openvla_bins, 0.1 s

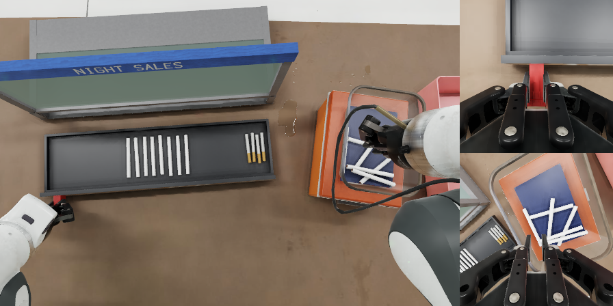R 260 -13 630, -5 0 100, 83 56 5, 19. L -399 122 816, -4 -19 98, 100 -8 3, 18. Camera 877, 2 -15 -99

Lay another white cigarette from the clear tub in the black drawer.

130 128 129 128 128 129 55 128 128 128 128 128 128 0
